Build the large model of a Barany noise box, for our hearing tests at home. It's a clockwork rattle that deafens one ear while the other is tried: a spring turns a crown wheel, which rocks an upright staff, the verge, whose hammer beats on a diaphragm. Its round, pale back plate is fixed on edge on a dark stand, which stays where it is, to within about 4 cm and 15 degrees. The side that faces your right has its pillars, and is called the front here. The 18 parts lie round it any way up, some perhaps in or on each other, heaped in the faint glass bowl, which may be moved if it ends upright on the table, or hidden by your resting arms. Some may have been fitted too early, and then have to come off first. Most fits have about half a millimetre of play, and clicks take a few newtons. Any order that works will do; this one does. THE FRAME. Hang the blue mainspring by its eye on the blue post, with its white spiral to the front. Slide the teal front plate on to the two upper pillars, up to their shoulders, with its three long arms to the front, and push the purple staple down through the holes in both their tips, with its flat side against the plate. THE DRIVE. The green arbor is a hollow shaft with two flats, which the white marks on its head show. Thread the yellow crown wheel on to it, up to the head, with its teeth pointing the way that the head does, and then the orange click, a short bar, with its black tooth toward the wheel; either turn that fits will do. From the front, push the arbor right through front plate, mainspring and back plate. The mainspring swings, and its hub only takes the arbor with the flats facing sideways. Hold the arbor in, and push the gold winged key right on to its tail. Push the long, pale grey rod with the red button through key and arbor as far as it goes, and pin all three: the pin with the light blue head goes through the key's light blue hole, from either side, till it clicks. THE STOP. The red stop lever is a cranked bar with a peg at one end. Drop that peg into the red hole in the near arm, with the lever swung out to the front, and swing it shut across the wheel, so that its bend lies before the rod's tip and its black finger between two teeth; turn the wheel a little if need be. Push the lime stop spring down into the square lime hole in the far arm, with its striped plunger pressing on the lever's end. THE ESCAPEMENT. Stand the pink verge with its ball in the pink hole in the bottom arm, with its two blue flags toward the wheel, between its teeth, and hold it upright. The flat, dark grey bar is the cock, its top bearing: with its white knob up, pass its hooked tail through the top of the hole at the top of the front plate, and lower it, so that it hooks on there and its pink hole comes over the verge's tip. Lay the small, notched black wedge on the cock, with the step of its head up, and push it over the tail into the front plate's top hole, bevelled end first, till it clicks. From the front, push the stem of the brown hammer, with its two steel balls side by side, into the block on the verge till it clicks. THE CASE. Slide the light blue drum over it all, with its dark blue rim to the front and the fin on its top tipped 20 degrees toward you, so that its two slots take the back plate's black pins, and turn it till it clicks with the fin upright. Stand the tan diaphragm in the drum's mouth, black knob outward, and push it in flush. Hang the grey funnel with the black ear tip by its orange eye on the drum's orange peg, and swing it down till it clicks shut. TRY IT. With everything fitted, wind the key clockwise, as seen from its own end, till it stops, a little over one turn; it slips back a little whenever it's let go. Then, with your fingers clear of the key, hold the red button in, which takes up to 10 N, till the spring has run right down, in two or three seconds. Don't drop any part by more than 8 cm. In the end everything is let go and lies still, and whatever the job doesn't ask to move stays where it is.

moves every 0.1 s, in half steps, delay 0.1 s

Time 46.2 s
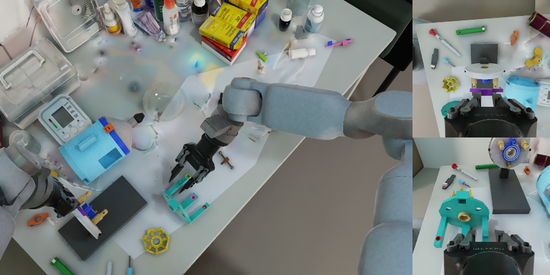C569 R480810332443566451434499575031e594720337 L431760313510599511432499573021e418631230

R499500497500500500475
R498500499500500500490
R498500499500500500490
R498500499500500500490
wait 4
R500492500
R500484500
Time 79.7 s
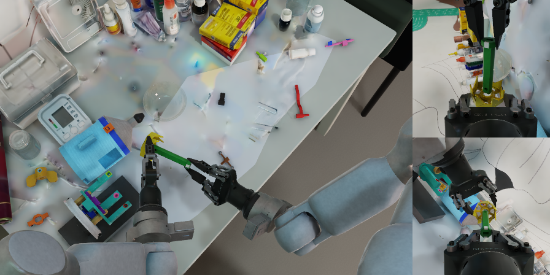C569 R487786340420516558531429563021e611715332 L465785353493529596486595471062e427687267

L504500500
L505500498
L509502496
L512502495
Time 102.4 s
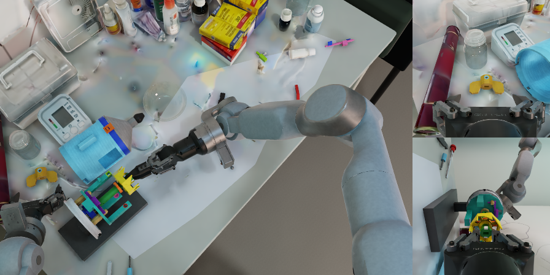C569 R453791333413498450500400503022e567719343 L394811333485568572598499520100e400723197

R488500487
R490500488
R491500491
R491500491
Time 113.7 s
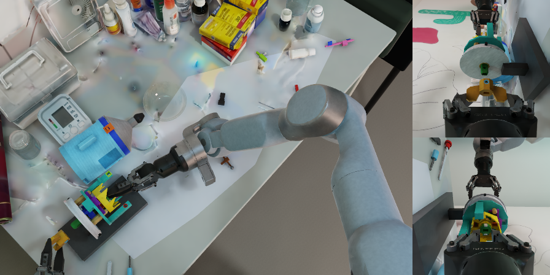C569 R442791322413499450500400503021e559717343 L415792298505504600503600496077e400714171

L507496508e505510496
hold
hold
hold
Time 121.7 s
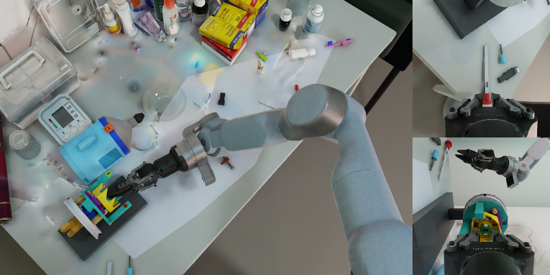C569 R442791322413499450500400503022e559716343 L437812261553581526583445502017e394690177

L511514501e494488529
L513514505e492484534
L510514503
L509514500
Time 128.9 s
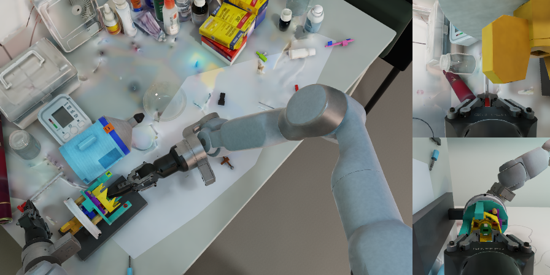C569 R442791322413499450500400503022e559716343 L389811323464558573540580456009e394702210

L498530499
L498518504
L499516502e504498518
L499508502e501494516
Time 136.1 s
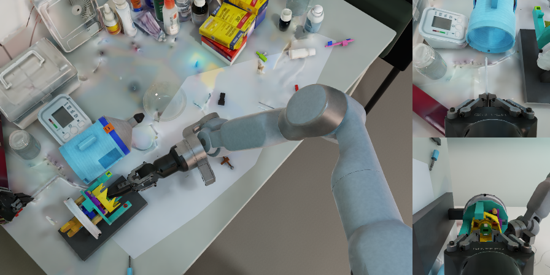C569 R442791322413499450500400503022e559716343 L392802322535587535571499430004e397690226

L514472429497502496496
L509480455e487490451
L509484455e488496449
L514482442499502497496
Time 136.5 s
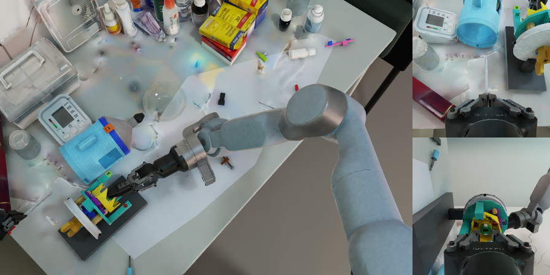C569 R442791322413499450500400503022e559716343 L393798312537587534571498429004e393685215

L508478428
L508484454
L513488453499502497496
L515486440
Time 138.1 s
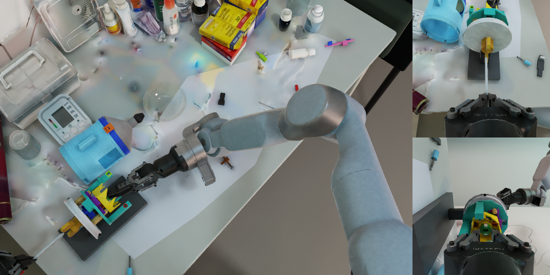C569 R442791322413499450500400503022e559716343 L404791287541586532569494428004e392681187

L513500509
L510500507
L507500504
hold
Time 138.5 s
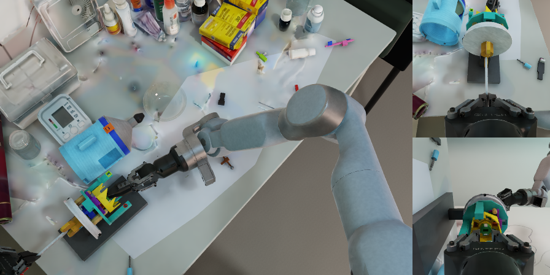C569 R442791322413499450500400503022e559716343 L406791288541586532569494428004e392681189

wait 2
L507500504
L511500505
L512500508
L510500507
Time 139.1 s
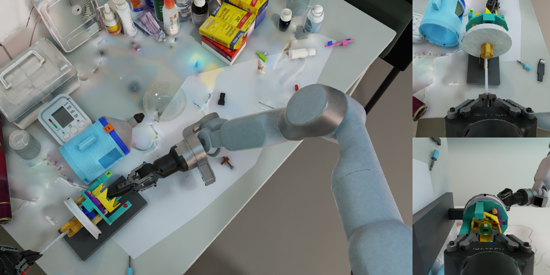C569 R442791322413499450500400503022e559716343 L407791289541585532569494428004e392681189

L506500505
L507500504
L506500505
L508500506
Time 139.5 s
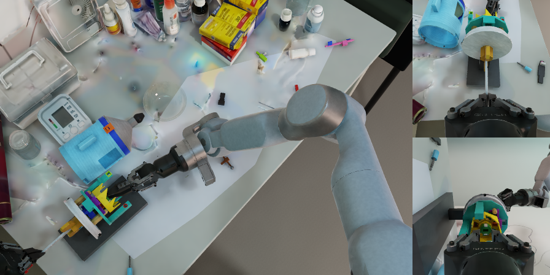C569 R442791322413499450500400503022e559716343 L408791290541585532569494428004e392681190

L506500505
L506500505
L506500505
L506500505
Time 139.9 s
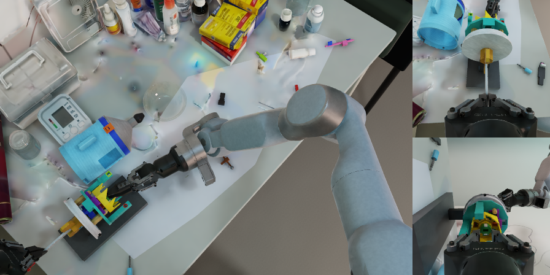C569 R442791322413499450500400503022e559716343 L409791291541585532569493428004e392682191

L504500505
hold
hold
hold
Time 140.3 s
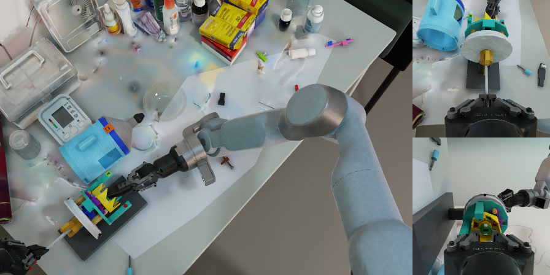C569 R442791322413499450500400503022e559716343 L410791291541585532569493428004e392682192

hold
L509500509
L520500519
L522500523
L518498518
L513500514
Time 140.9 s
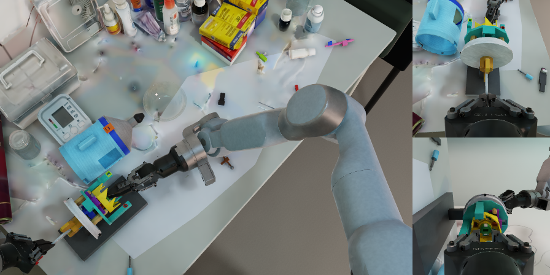C569 R442791322413499450500400503022e559716343 L414791295541585532569493428004e391682194

L509500509
L507498508
L507500508
L511500510
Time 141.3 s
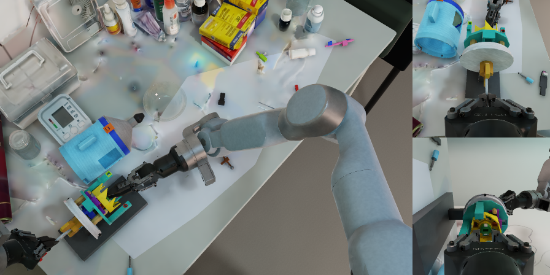C569 R442791322413499450500400503022e559716343 L416791297541585531569493428004e391682196

L511500510
L509498509
L504498505
hold
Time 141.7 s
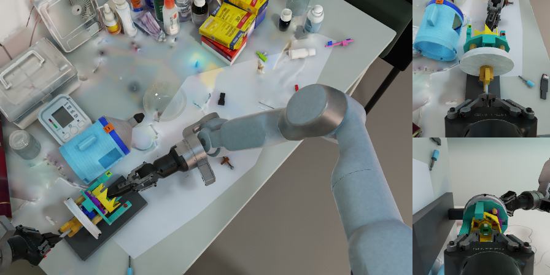C569 R442791322413499450500400503022e559716343 L417791298541586532569493428004e391682197

hold
hold
L500500500501502498515
L500500500501502498515
L498500499498500499513
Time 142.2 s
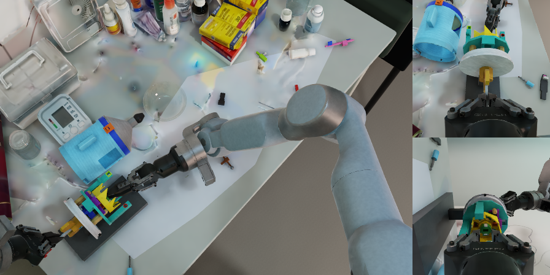C569 R442791322413499450500400503022e559716343 L417790298542585532568494427010e391682197

hold
hold
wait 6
L492482494
L484466487
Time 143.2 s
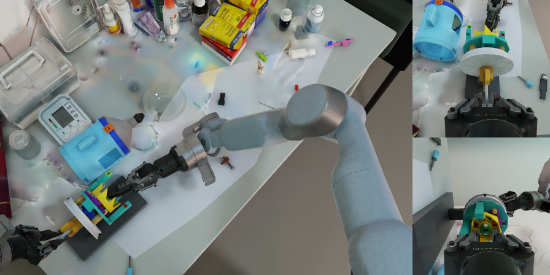C569 R442791322413499450500400503022e559716343 L417789298542585531568492427018e392682195

L464462473512498486494
L454468458523496472494
L423500436527490464490
L418520431529492461493
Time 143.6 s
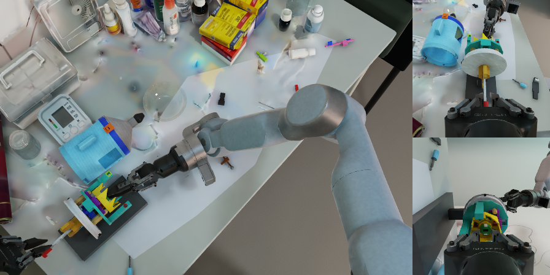C569 R442791322413499450500400503022e559716343 L411782292554574541567492426012e392684188

L438536450526492462489
L459540475527490464493e503572515
L496534503514496480500e502554519
L511532514
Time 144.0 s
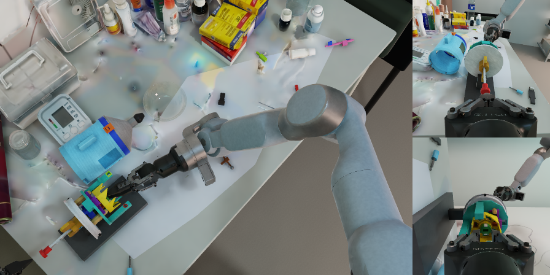C569 R442791322413499450500400503022e559716343 L403790284569547555567487427000e393694185

L513506522
L511504505
L502504496
hold
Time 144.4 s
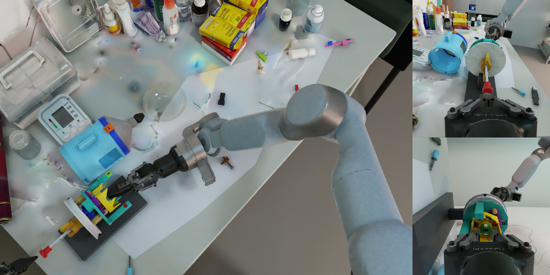C569 R442791322413499450500400503022e559716343 L405790287569547556567488427000e393697187

L499502497
L499502497
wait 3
L505500503
L510500507
L516498513
L519496516
L523496521
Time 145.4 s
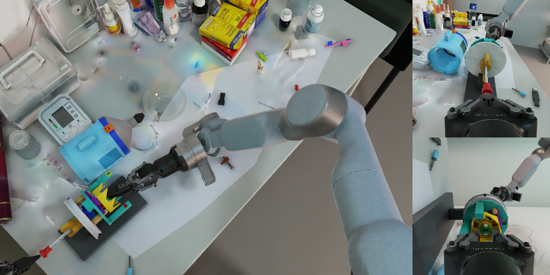C569 R442791322413499450500400503022e559716343 L406790288568547556568487428000e393697187

L524496523
L527498523
L525498522
L525496522
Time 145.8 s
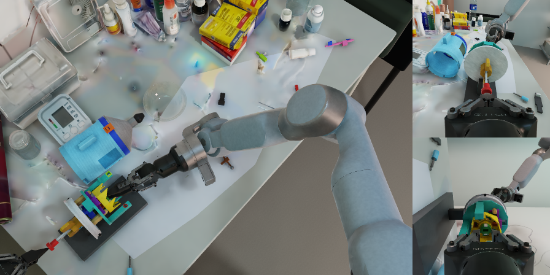C569 R442791322413499450500400503022e559716343 L411790293568547556568487428000e392697188

L524496523
L522498523
L520498519
L515496514e501506498
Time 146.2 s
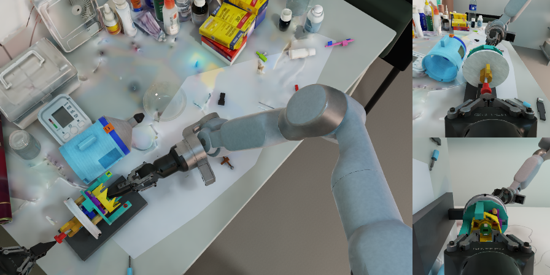C569 R442791322413499450500400503022e559716343 L415790296568547556568487428000e392697190

L509496509e502506496
L509496509
L509500509
L512498511
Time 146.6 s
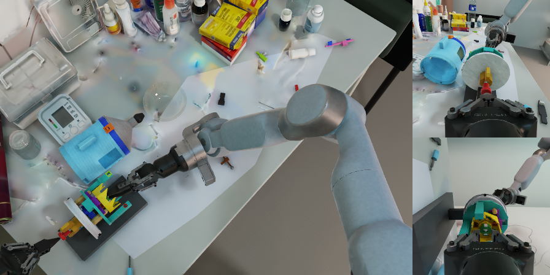C569 R442791322413499450500400503022e559716343 L417790298568547556568488428000e392698190

L514498512
L509498509
L505496507
L505496507
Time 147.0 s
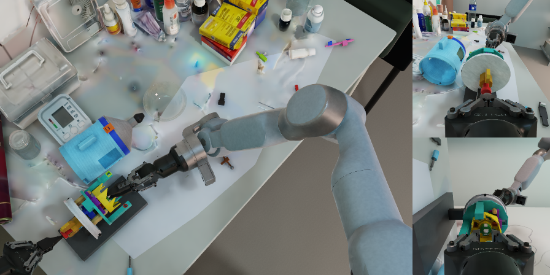C569 R442791322413499450500400503022e558716343 L418790299568547556568487428000e392698190

L506496505
L506496505
L505496507
L506496505
L504496505
L504496505
L504498505
L504496505
L504496505
L504496505
L492496494
L479494480
L455484461499496502500
L432476448495490504500
L463480445478478513514
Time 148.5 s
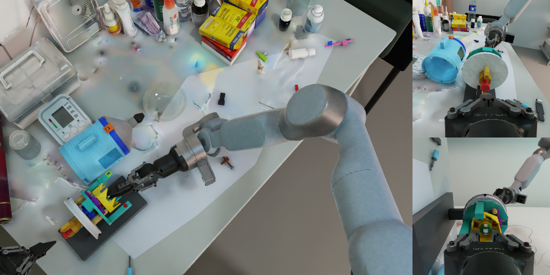C569 R442791322413499450500400503022e558716343 L410787293566548557570488429000e393695183

L505490451461466518509
L573490459460466520514
L611500462460468520508
L638510467463472515513
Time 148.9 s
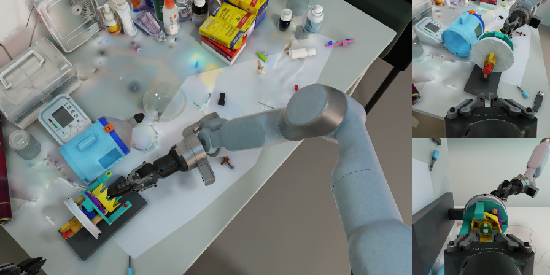C569 R442791322413499450500400503022e558716343 L415788284539575554589484458014e396688170

L638516472466474514509e500510500
L632526475467474517512e482500554
L632532480467474517508
L615550478460470520511
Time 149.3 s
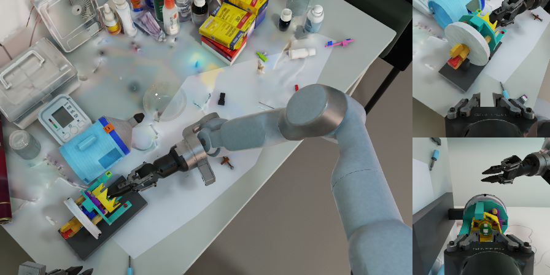C569 R442791322413499450500400503022e558716343 L439792281520589542597486482028e395688178

L606564478451464525508e481504726
L578580484455468522505e500510725
L546588485460474520500e516518697
L505554496483488511500
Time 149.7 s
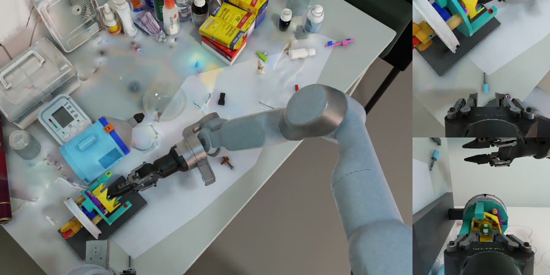C569 R442791322413499450500400503022e558716343 L455806279502598518600497504035e392689208

L486520502495494504500
L491504500
L495502502
L495502502
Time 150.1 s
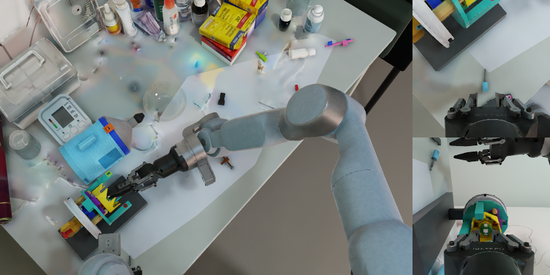C569 R442791322413499450500400503022e558716343 L454808279500599516600499506035e394691216

L496502500
hold
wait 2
L501516503
L502530505
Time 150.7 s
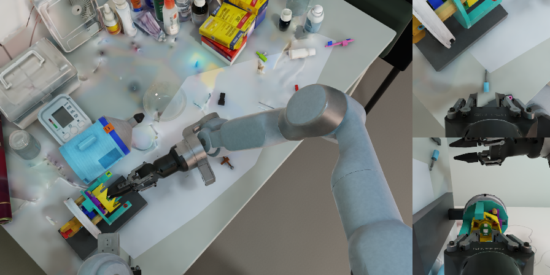C569 R442791322413499450500400503022e558716343 L453809280499599517600499507035e394691217

L502534505
L500522504
L500516504e505486521
L503516504e505482525
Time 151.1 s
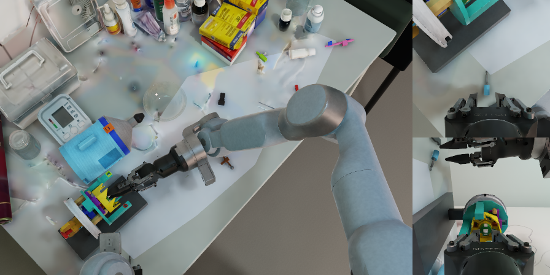C569 R442791322413499450500400503022e558716343 L454814280500599516600499507035e395693219

L498514504
L499516502
L501510503
L502510501e504490513
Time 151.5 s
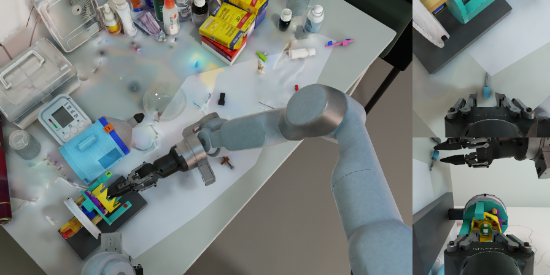C569 R442791322413499450500400503022e558716343 L454816281499599516600499507035e396692223

L501512503e505488516
L499510502
L499504502502502501465
L501500503503502499464
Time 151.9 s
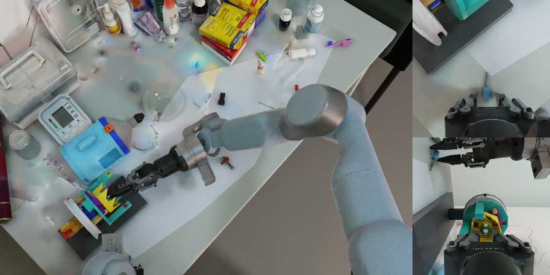C569 R442791322413499450500400503022e558716343 L453818281499599517600500507024e396691225

L503500499501500498476
L504500497500500500489
L504500497500500500489
L504500497500500500489
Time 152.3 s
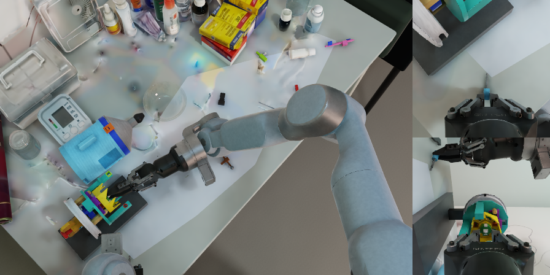C569 R442791322413499450500400503022e558716343 L454818281499599517600499507011e396691224

hold
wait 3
L500492500
L500484500
L498470504
